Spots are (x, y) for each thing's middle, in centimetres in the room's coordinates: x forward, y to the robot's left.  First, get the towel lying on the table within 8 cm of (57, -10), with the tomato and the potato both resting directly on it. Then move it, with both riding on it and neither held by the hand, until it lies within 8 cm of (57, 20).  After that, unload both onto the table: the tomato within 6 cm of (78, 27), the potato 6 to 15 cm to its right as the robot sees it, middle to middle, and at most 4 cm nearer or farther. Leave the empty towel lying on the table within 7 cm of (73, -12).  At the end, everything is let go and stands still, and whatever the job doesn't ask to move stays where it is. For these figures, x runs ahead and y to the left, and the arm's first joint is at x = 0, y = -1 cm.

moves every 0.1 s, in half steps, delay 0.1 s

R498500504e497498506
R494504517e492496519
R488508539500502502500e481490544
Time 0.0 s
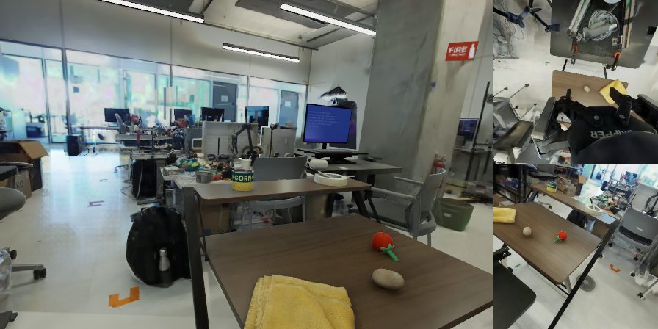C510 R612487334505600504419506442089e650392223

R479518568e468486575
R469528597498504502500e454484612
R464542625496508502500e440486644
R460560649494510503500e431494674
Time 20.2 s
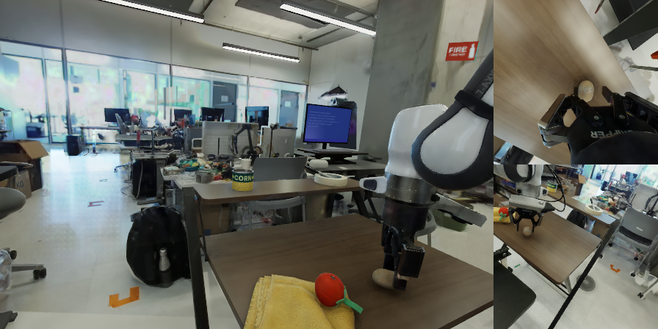C510 R582580362500600497474497403062e619425302

R498514518506500499500
R498508518506500499500
R498506516506500499500
R498508516506500499500
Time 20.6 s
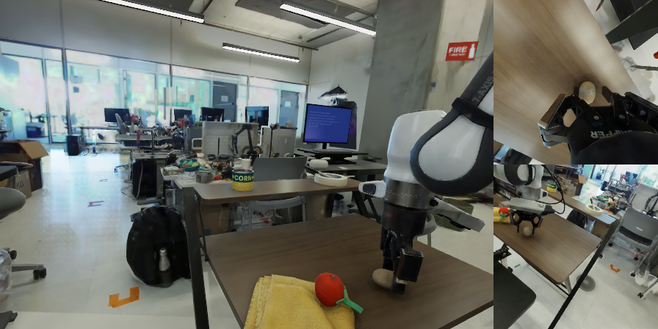C510 R582581362500600497474497403062e618426303

R499508512504500498460
R497508508504500498460
R498506504502500498460
R500504502502502498460
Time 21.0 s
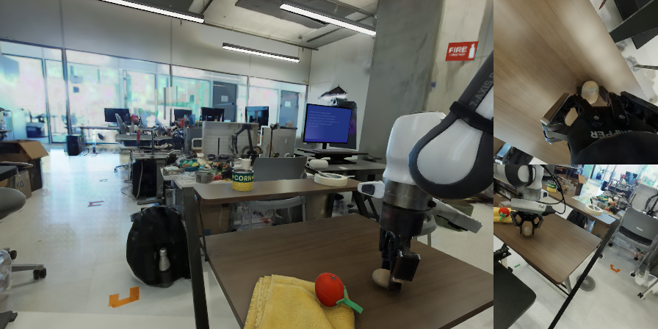C510 R581582364500600500474499403041e617427303

R500500500500502500460
R502498500500500500469
R502470500500500500472
R502442500500500500472
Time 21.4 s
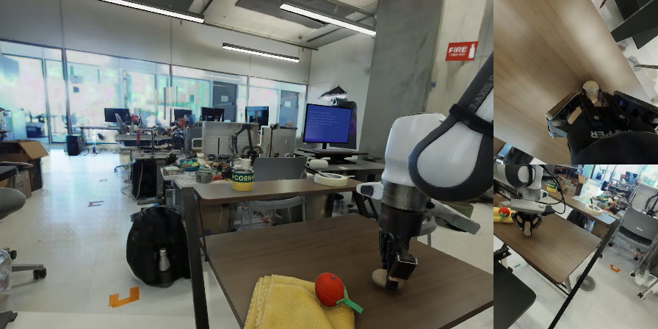C510 R581583364500600500474500403028e617426303

R502394498500500500472
R505354492
R493344473
R483348456
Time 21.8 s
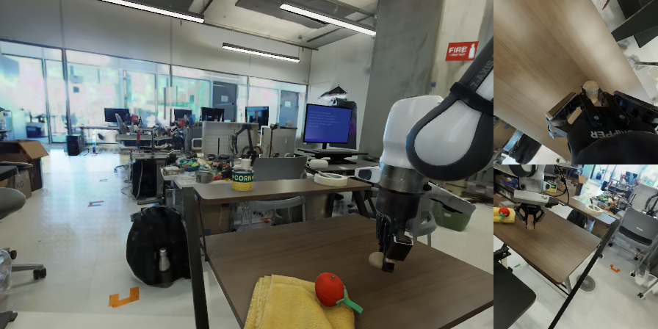C510 R579569369500600503474503403028e619421298

R467392436494502501490
R454432425492502501490
R446468422492502501490
R440486423492502501490
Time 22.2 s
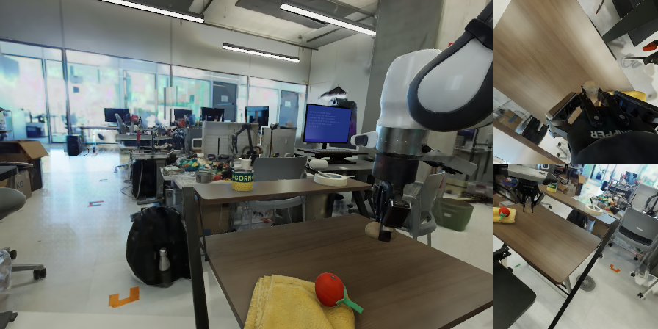C510 R572556364500600503475503403028e619413291

R438490427492502499490
R437490431492500499490
R439490435494500499490
R438488439494500499490
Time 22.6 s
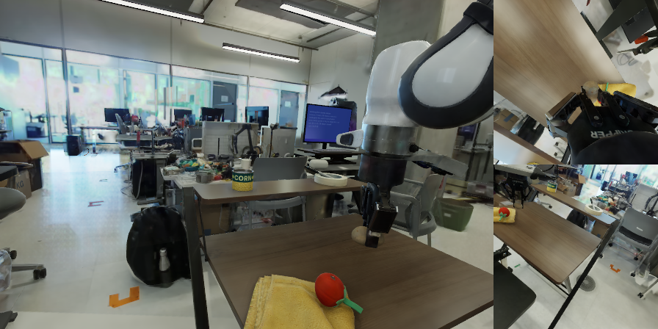C510 R561556356500600502475502403028e615412289

R438490441494502499490
R438490443494502499490
R435490447
R435492449
